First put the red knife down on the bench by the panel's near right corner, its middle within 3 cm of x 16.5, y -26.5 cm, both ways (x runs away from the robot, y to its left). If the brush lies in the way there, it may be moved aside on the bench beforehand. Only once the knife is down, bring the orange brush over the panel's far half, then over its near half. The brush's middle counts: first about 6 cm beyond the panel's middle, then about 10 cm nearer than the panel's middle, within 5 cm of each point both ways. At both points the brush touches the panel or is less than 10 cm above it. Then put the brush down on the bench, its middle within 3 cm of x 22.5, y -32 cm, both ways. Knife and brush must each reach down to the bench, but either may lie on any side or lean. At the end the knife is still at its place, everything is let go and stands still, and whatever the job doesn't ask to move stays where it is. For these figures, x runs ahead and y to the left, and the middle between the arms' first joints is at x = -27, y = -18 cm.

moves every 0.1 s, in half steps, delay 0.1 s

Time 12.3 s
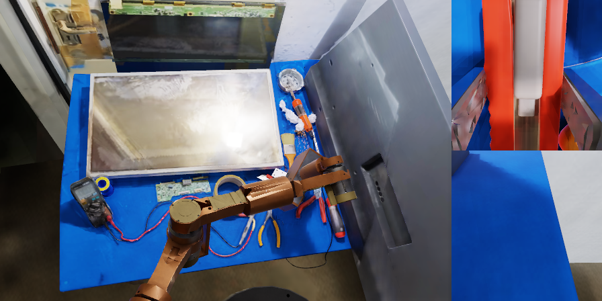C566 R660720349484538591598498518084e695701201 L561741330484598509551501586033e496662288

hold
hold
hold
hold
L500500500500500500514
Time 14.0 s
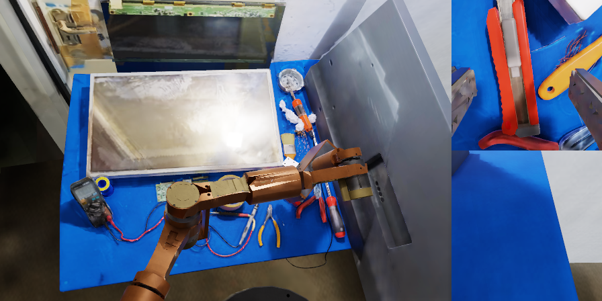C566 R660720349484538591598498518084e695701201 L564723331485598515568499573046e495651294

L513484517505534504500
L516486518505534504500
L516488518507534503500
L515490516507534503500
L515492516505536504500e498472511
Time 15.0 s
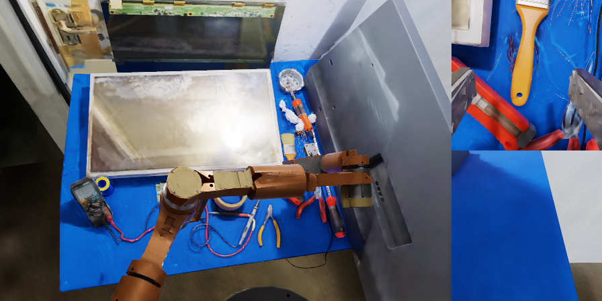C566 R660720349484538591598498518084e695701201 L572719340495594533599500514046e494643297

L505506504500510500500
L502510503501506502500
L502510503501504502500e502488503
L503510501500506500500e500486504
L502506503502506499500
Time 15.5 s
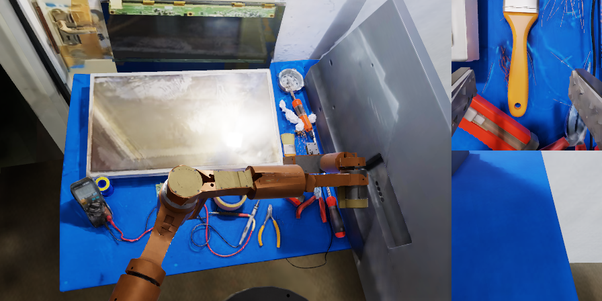C566 R660720349484538591598498518084e695701201 L573721341497594534600501507046e494642297

L500508504503504501500
L501506502
hold
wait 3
L496512490493500500495
L495526482486500500495
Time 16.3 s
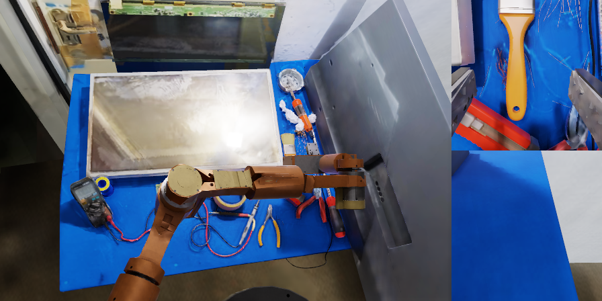C566 R660720349484538591598498518084e695701201 L573723341497594533600501505043e494642297

L494544480483500499492
L494552483485500498495
L496546486487500499500
L497526492493500500500
L501520497
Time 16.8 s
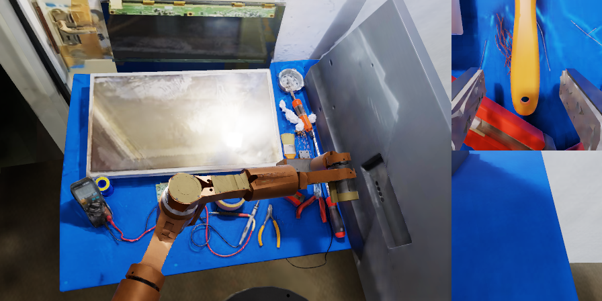C566 R660720349484538591598498518084e695701201 L571733338498598521600501505037e494647295

L501524502
L500524500
L500520500e504496500
L500512500e504490502
L499506503
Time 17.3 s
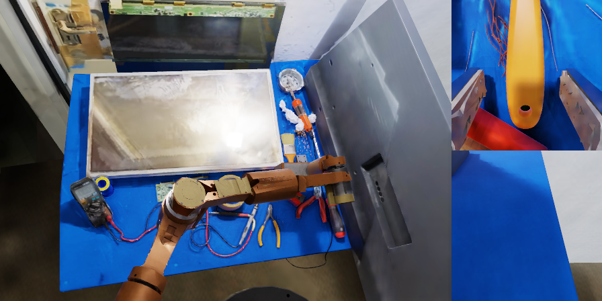C566 R660720349484538591598498518084e695701201 L571739337498598521600501505037e495649294

L501508502
L500510500
L502510499
L502510499
L500508500
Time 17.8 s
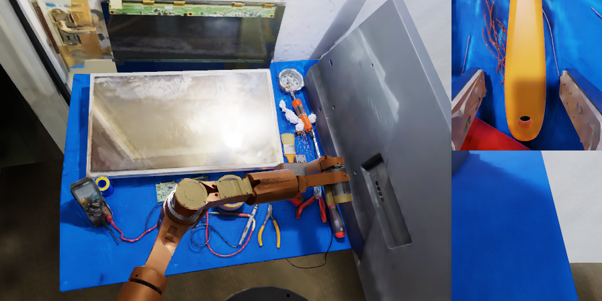C566 R660720349484538591598498518084e695701201 L571741338498598521600501505037e496649294

L500504500
Le500490504
Le500490504
hold
hold
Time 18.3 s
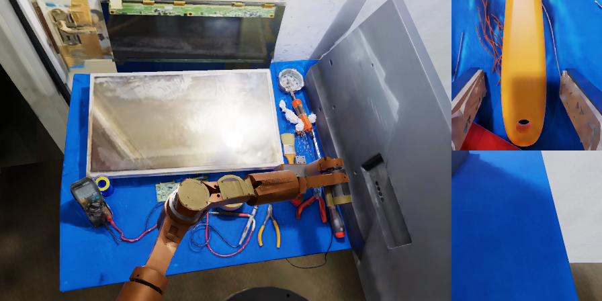C566 R660720349484538591598498518084e695701201 L572742338498598521600501505037e497649294

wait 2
L500500500500500500495
L498500501500500500495
L499500498500500500490
L500500500500500500490
L500500500500500500490
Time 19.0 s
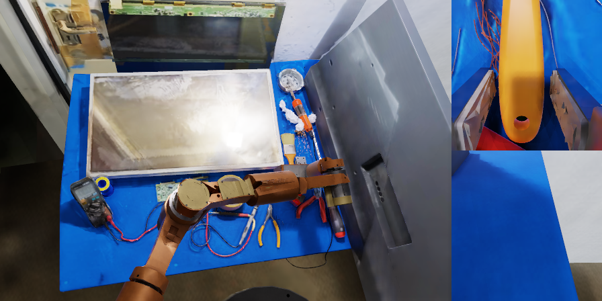C566 R660720349484538591598498518084e695701201 L572742338498598521600501505026e497649294

L500500500500500500490
L500500500500500500490
L500500500500500500495
L500500500500500500495
L500476500500500500495
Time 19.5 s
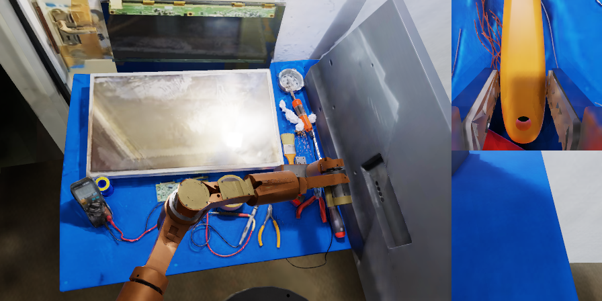C566 R660720349484538591598498518084e695701201 L572742338498598521600501505023e496647295

L500452500500500500505
L499426503
L499408503
L499418503
L501436502
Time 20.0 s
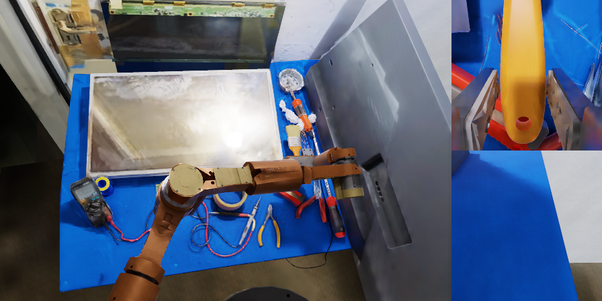C566 R660720349484538591598498518084e695701201 L572723338498598521600501505023e494640298

L501468502
L501492502
hold
hold
L472500523500498500500e477504505
L394498584499490498500e418510517
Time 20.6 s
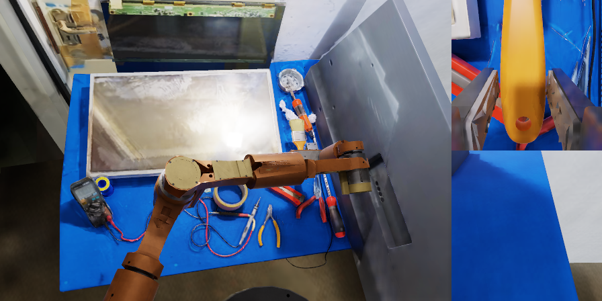C566 R660720349484538591598498518084e695701201 L571719338498598521600501505023e490636300

L295496644499482498500e350514522
L217496663499476498500e309516512
L320498590500484500500e382510501
L316500569501484502500e388508491
L268496574500484500500e360508480
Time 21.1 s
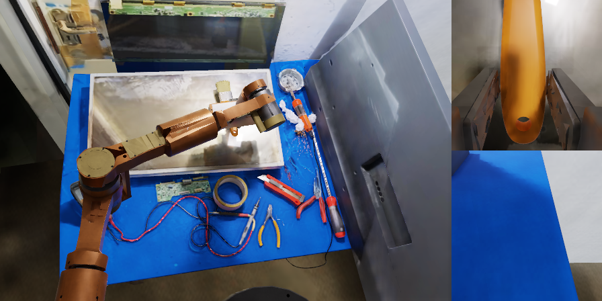C566 R660720349484538591598498518084e695701201 L519718370498598520598499518023e456639302

L296496556502484503500e387504479
L426500514e458502489
L491500501
hold
hold
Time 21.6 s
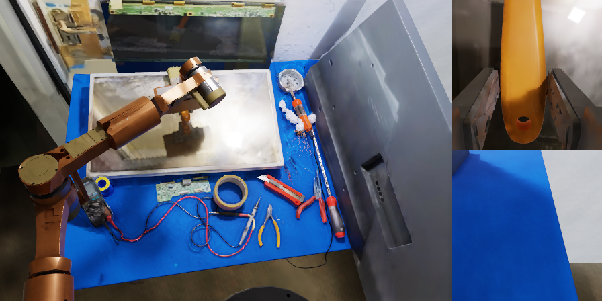C566 R660720349484538591598498518084e695701201 L490718377493598521597502526023e439640299

hold
L503502493e497500499
L510502475e489500498
L517504449e477502493
L522508427e467502490
L522510408e464502488
L518508398e460502485
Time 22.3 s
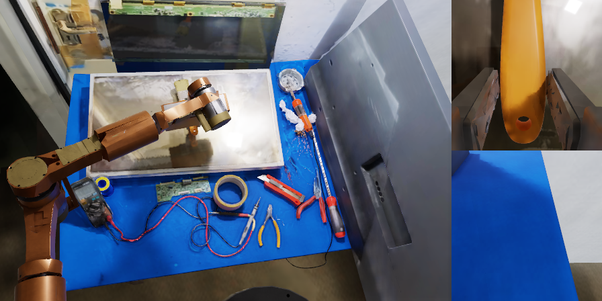C566 R660720349484538591598498518084e695701201 L498719361494598521597500526023e434640297

L514508396e463502486
L509506402e467502485
L505504421e474502488
L500502452e484500494
L498500482e493500497
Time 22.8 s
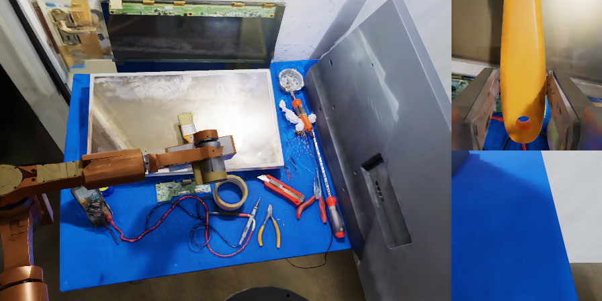C566 R660720349484538591598498518084e695701201 L500720338494598520597500525023e426641294

hold
hold
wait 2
L531500500
L561498499
L544498498
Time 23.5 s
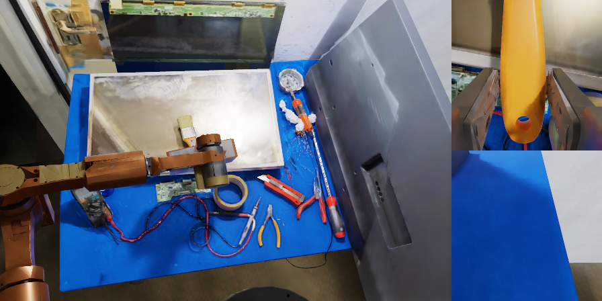C566 R660720349484538591598498518084e695701201 L505720338494598520597501526023e429641295

L542498499
L559498500
L573498499
L547498499
L547498499
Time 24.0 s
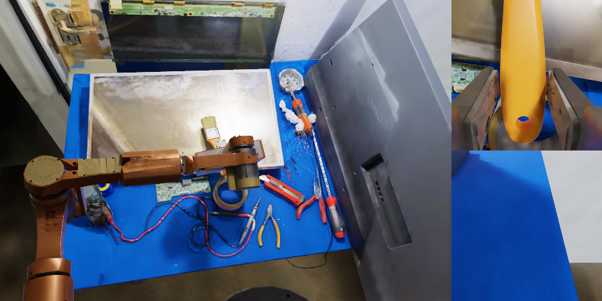C566 R660720349484538591598498518084e695701201 L519720338494598521597500525023e443641299

L561498499
L572498497
L548498498
L547498499
L561498499
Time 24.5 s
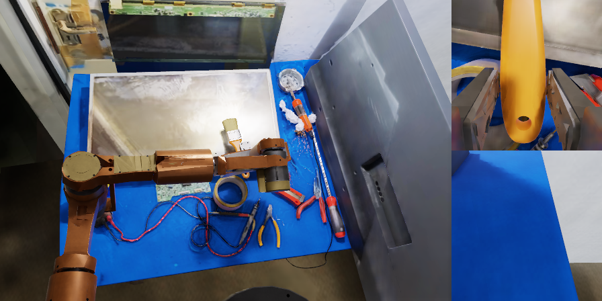C566 R660720349484538591598498518084e695701201 L532720338494598520597501526023e455641301

L570496498
L548498498
L548498498
L563498498
L570498498
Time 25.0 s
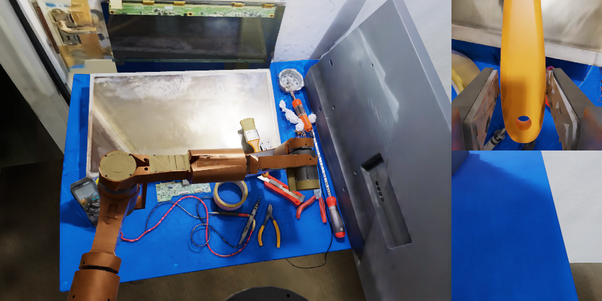C566 R660720349484538591598498518084e695701201 L549719338493598521597501526023e471640302

L546498497
L547498496
L563498498
L570498498
L548498498
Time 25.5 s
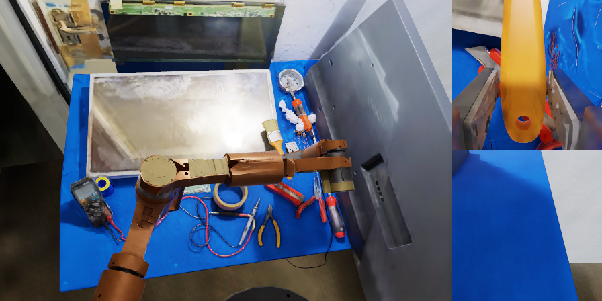C566 R660720349484538591598498518084e695701201 L564719338493598521597501526023e487639300

L547508499e550488489
L560520497e568490480
L562518496
L536540496
L512558497
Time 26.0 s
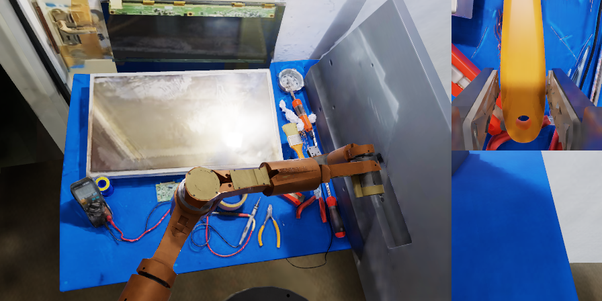C566 R660720349484538591598498518084e695701201 L578724337494598521597500525023e502639295

L503556498
L502530499
L501524497e506500498
L500530500e508500497
L500528500
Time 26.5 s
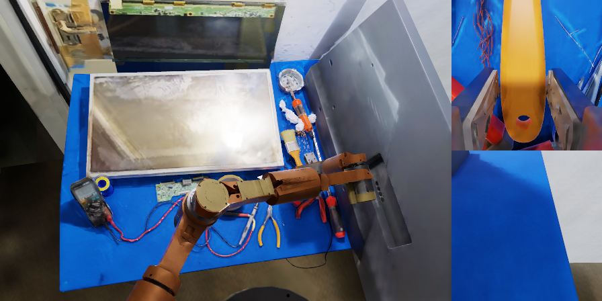C566 R660720349484538591598498518084e695701201 L577735337493598520597501526023e505644292

L502522499
L502514499
L500512500
L500512500
L500510500
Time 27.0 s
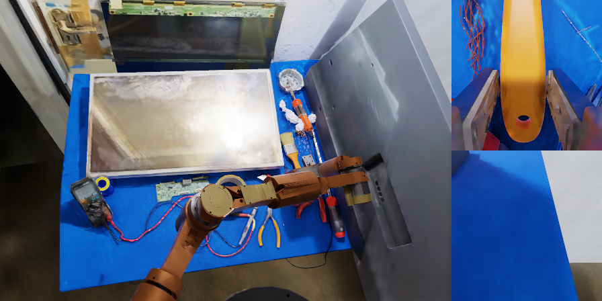C566 R660720349484538591598498518084e695701201 L577739337493598521597501526023e506645291

L500510500e503492501
L500510500e504492502
L498508501
L500508500
L502504499
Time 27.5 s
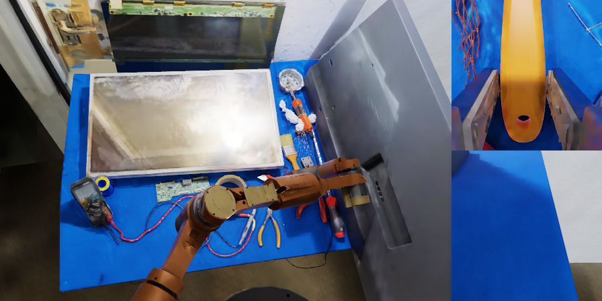C566 R660720349484538591598498518084e695701201 L577741337493598521597501526023e507645291

hold
hold
hold
L500500500500502500514
L500500500500502500512
hold
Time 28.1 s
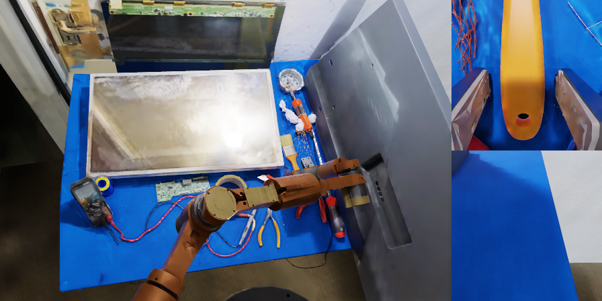C566 R660720349484538591598498518084e695701201 L577741337494598521597501525036e507645291

hold
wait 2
L500476500
L500450500
L494422502
L487402501506500501500
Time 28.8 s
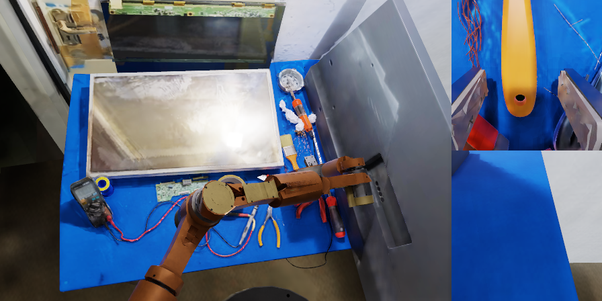C566 R660720349484538591598498518084e695701201 L577732336494598521597501524035e504639294

L477398501514502503500
L468400499517504504500
L469420500515504505500
L477438501514502503500e476446515
L488468500507500500500e488466508
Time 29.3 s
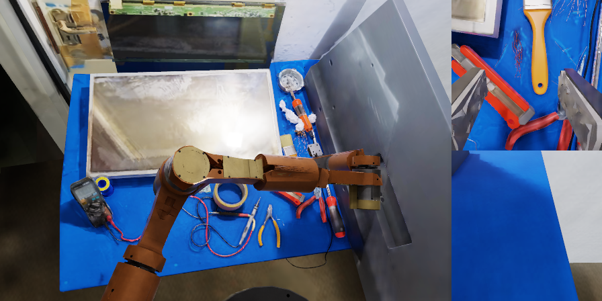C566 R660720349484538591598498518084e695701201 L571709335491594533597501523035e495625301

L498490501
hold
hold
hold
hold
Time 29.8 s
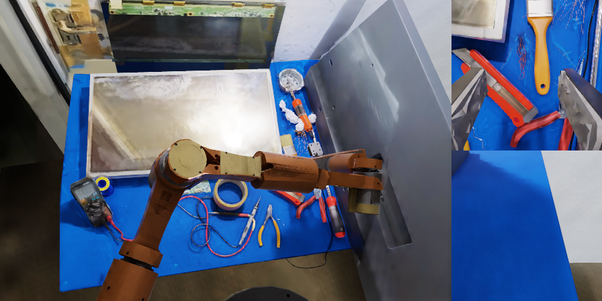C566 R660720349484538591598498518084e695701201 L570708336491594534597501523035e494622301

hold
hold
hold
hold
hold
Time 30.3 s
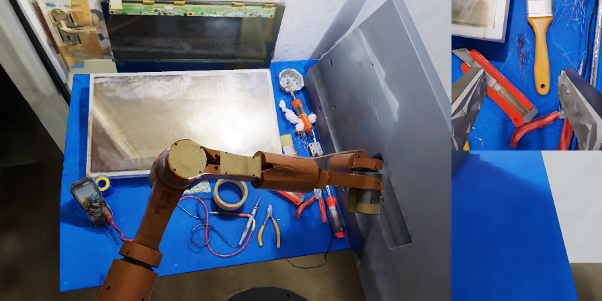C566 R660720349484538591598498518084e695701201 L570708336491594534597501523035e494622301

hold
hold
hold
hold
hold
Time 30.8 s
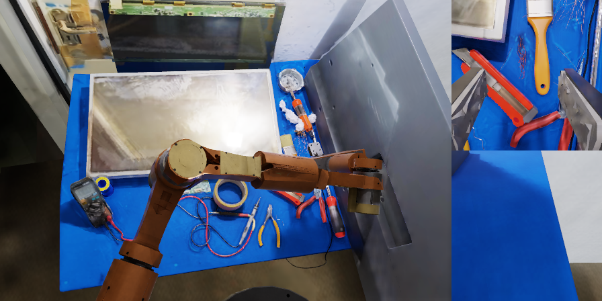C566 R660720349484538591598498518084e695701201 L570708336491594534597501523035e494622301

done
